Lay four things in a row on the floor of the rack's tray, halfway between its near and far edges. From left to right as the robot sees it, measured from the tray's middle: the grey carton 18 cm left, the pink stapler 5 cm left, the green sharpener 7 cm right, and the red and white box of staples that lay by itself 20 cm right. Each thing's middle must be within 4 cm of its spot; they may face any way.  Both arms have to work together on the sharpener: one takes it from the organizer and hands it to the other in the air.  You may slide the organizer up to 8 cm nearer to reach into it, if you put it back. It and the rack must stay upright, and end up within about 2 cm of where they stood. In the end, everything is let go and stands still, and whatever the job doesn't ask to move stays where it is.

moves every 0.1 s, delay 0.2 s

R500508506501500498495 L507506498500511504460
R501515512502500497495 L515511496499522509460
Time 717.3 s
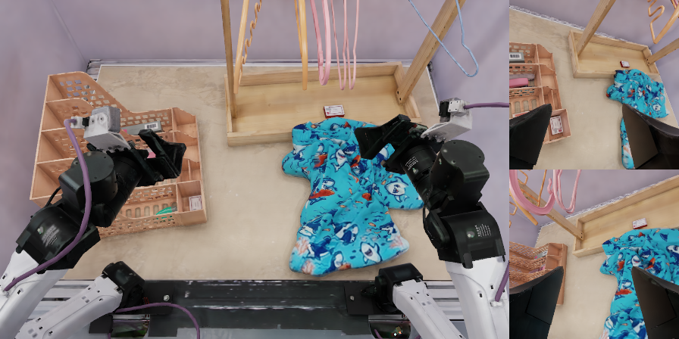C560 R562651358480520596587548508087 L456654353524525594589457488088

R501528523503500494495 L512519502500528515460
R502530531506500492500 L509524507501532520481
R503531540508500490500 L501530515501531524485
R505531546509501489500 L497532521501531526495
R506529552509501488500 L493532523501529526500
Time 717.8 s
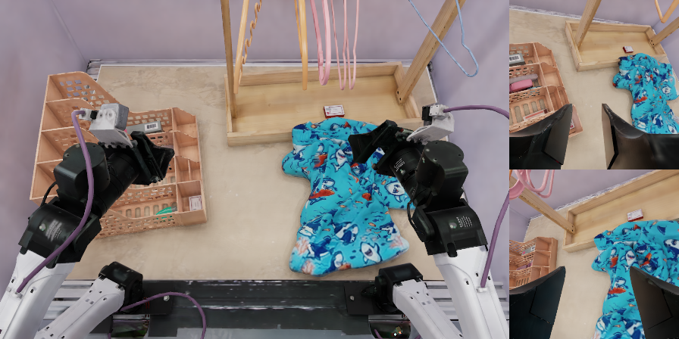C560 R561665363480527594589544506082 L455659355535531588591468475034

R508526555509502488500 L491532523501528527500
R511524559508502488500 L489531521500528527500
R513523561507502489500 L487528521500527527500
R515519564505502490500 L488523520500528525500
R514519565503502490500 L489519519500529523500
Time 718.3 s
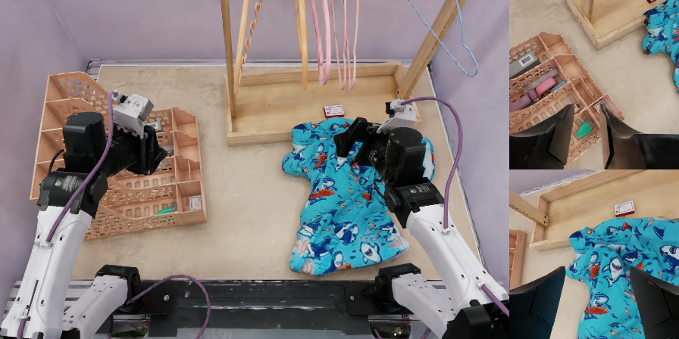C560 R561689381482536592594533505082 L449676365543552574588493453031

R513508570504501491500 L491518517499530521500
R512492577507500492500 L491516518499530520500
R511487576506499492500 L491518519498529520500
R510490570502498492500 L491519518498529520500
R507502556494496492500 L489520519497528520500
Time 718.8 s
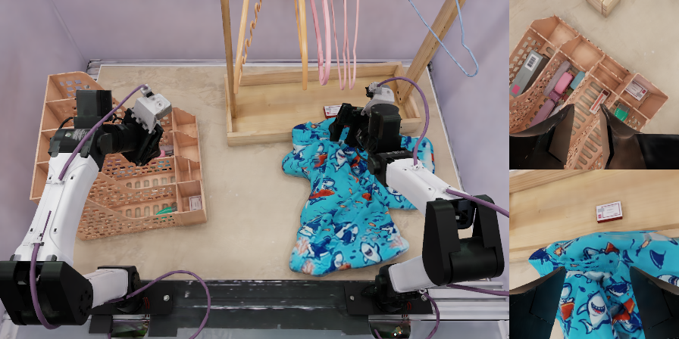C560 R563706403487548587597523502082 L444688374545571554570510429031

R507513544486496491500 L486520519497527521500
R506523529479494490500 L484521520497525522500
R504530519474493490500 L484521519496524523500
R502530510471492490500 L486520516496521521500
R500529505470491490500 L487519514495519518500
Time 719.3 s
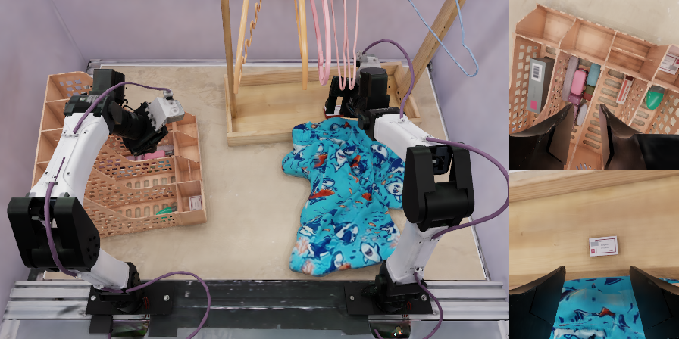C560 R563711424489558581599514503082 L440699382540585535542517411031

R497522505473491490500 L490521510496515515500
R495517504477491491500 L491523509496512512500
R495509507485492492500 L494525507498509509500
R494502510492493494500 L496527508499507506500
R497498506496495496500 L498519506500504503500
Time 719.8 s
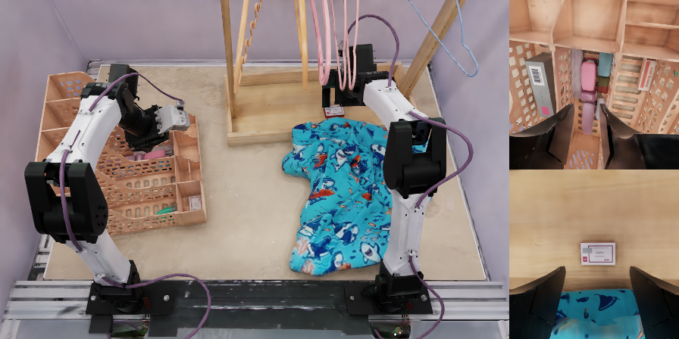C560 R563721432491579560600504509082 L435709387528593522522516404031

R500494503498497497500 L499513502500503502500
R501493500499498498500 L500506500
R501492501 L501503499
R501492503 L501503498
R501492504 L501503497
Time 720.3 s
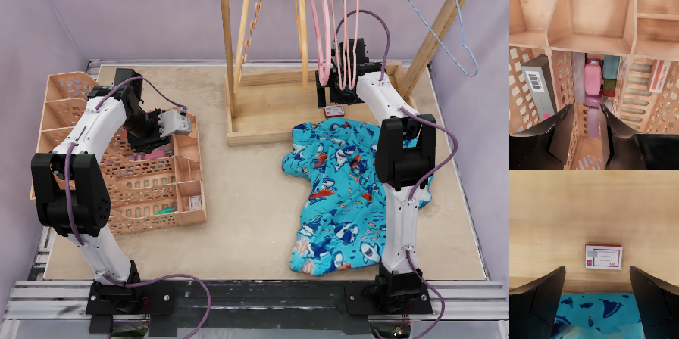C560 R560723433491583554599502514082 L434714390525594522518518403031

R501493504 L501503497
R501497502 L501502497
L501502497
L501502497
L500501498
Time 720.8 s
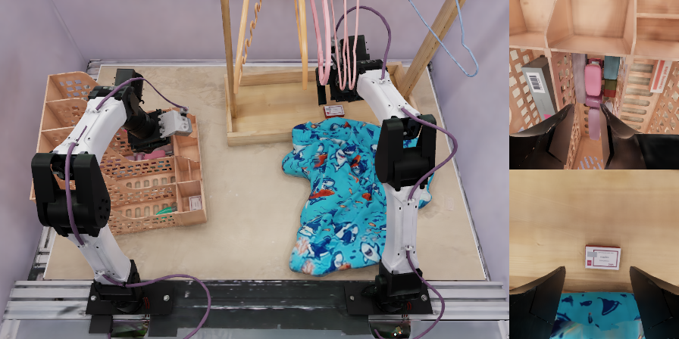C560 R560721434491583555599501515082 L434715390525594522517518403031

L500501498
hold
hold
hold
hold
hold
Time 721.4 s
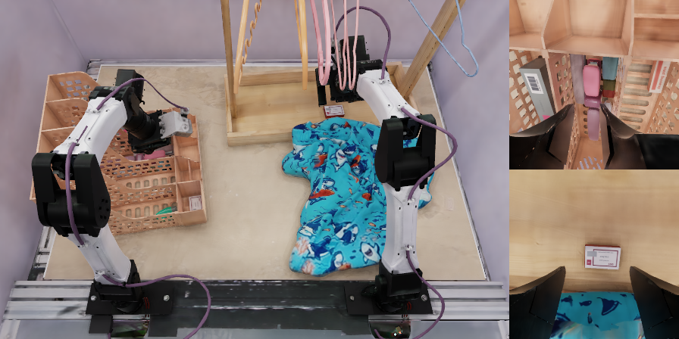C560 R561721434491583555599501515082 L434715389525594521516517403031

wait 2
R502506500497502499500 L501502501498500500500
R504512499494504499500 L502504501496500500500
R505519498492505499500 L502506501495500500500
R506526494490506500500 L503503503496501500500
R505528492491506500500 L503499506498501499500
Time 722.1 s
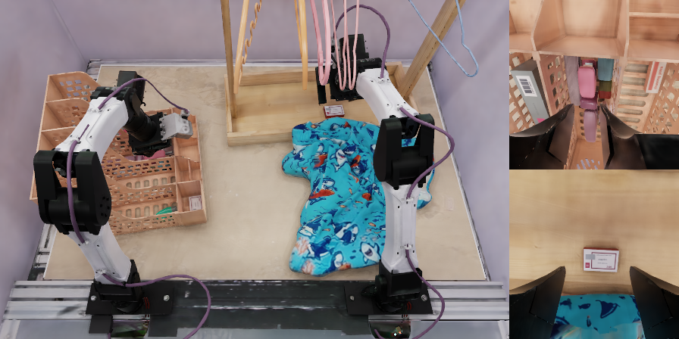C560 R561722435492584554599500514082 L434717388525595517516513402031

R505525493493505500500 L504498507499501499500
R504522494496504500500 L504500507499501499500
R503520496498503501500 L504502507
R503515497499503501500 L504502507499501499500
R502513497 L504502508
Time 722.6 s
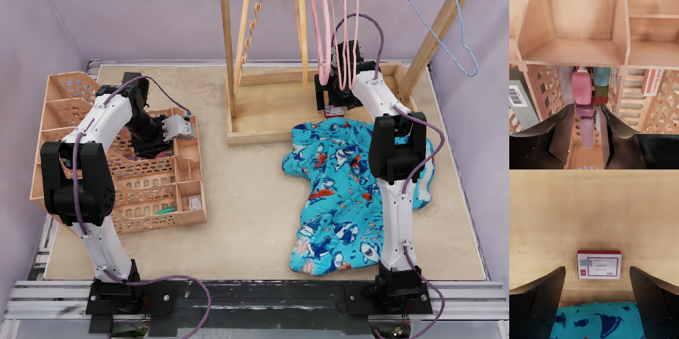C560 R562730434495588548599499511082 L435721388525596511516507401031

R502510497 L504503509
R502509497 L503503508
R503509497 L503504509503501498500
R503509496 L503506508503500498500
R503508496 L503509507
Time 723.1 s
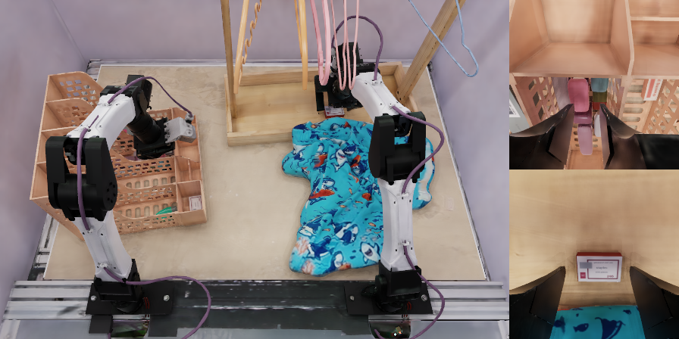C560 R562732434495588548599500510082 L435724388525597507516503401031

R502505498 L502511505
R502501500 L502511504
R502499501 L502511504
R502499500 L502512503
L502511503
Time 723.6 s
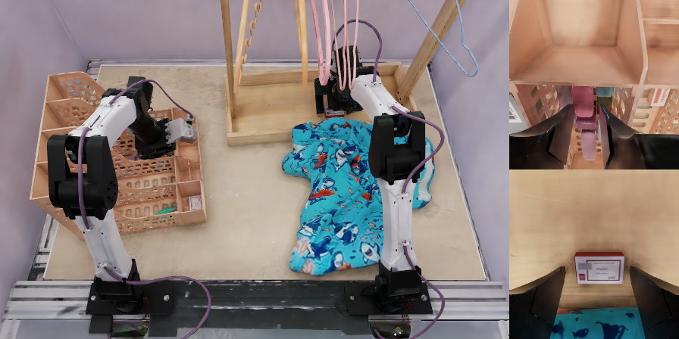C560 R562734433496588547600500509082 L435727389525596509515505401031

L502508502
L502505501
L502503500
L502502499
R500500500499499500464 L502502499499500499484
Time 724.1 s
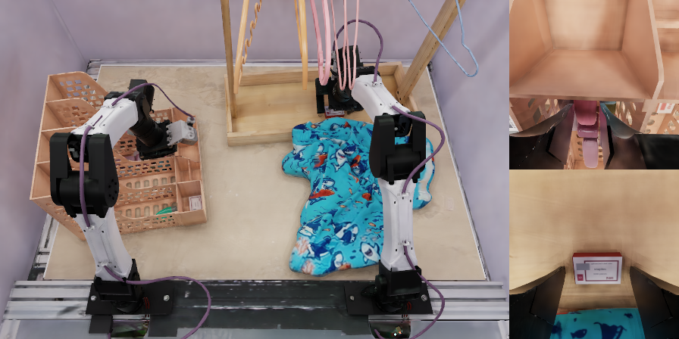C560 R563734433496588547600500508082 L435730390525596510515506401031

R500499500500499500464 L502502499499500499484
R500499500500499500473 L502502499499500499488
R500499500500500500490 L502502499499500499491
R499499500500500500490 L502502499499500499491
R499499500500500500490 L502502499499500499491
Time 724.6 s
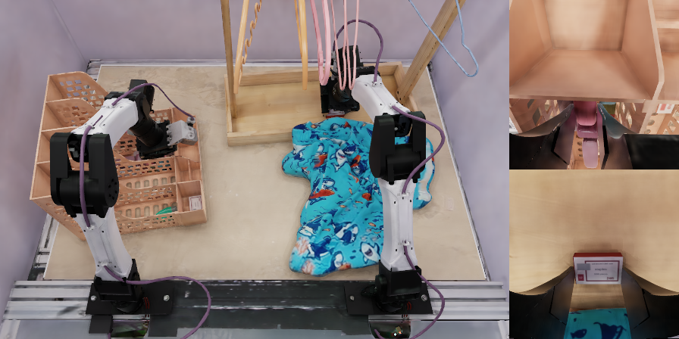C560 R563734433496588547600500508056 L435730390525596510515506401025

R499495500 L501493495497500499490
R500491501 L501484491495500499490
R499487502 L501466487494500499490
R499483502 L500449485494500500490
R499479504 L500432488497500500490
R499480503 L500423489
R499480501 L500426495503500499490
R500481501 L501431504508500499490
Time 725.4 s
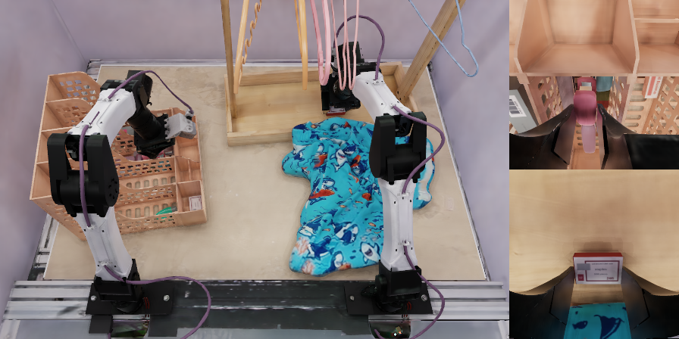C560 R563731434496588547600500508056 L435721389525597504515500401025

R499484500 L501451501507500499490
R499487501 L500465499506500500490
R500492501 L500475498505500500490
R499492501 L500477499505500500490
R499492503 L500477501506500500490
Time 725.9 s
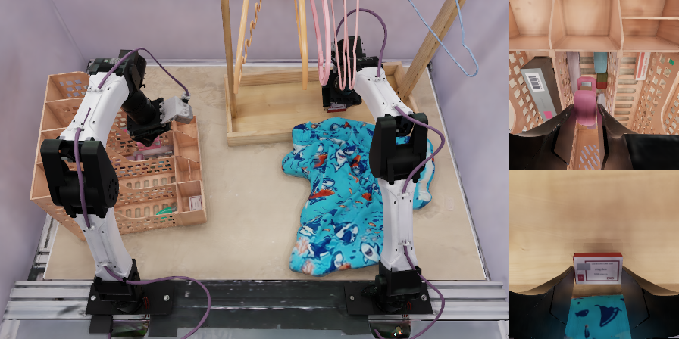C560 R563727434496589546600500508056 L436708390526596505515501401025

R499492503 L500477501506500500490
R499492503 L500478502506500500490
R500495502 L500482503506500500490
R500497501 L499490502503500500490
R500498501
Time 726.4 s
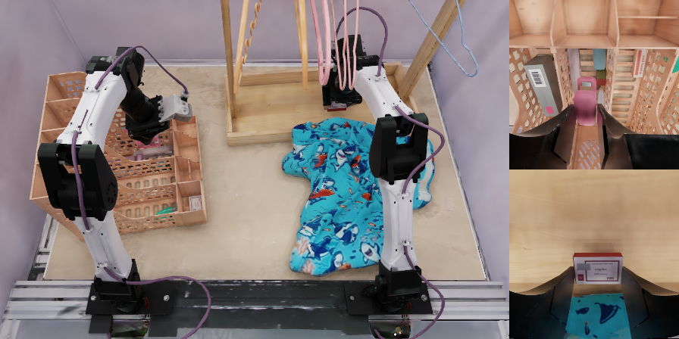C560 R563726434496588547600500508056 L436703389526596508515504401025

R500498501 L499505501
L499506501
L499505502
L499505501
L499505501
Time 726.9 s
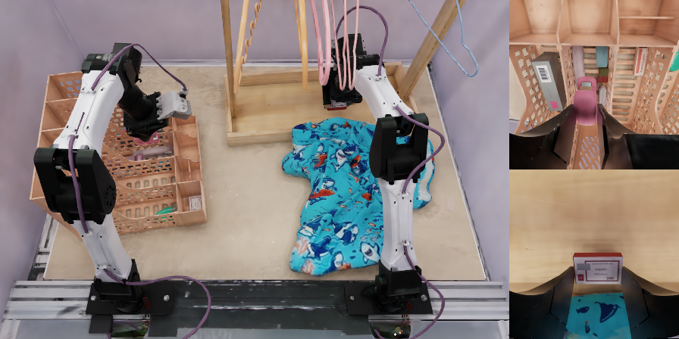C560 R562725434496588547600500508056 L436700389526596510515507401025

L499505501
L499505501
L500503501
hold
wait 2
R502500501 L507496503501499495490
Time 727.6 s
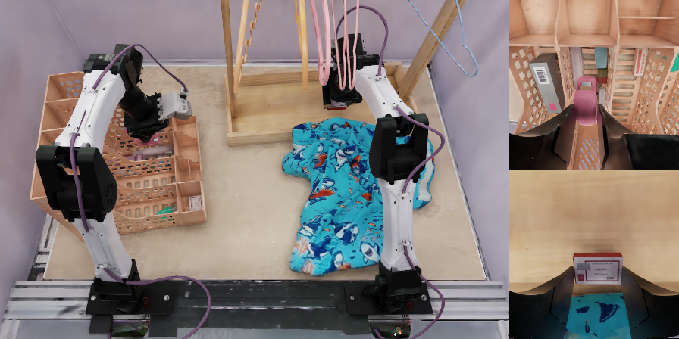C560 R562725434496588547600500508056 L436702389526596509515505401025

R506501502 L515493505501497490490
R508501503 L528488511501493480490
R510502504500500499490 L540485515500489472490
R512504504500499499490 L549482527503486467490
R513507504500499498490 L554479538507483464490
R516510505500499498490 L557477546511481464490
R519510507501499498490 L559476550514480464490
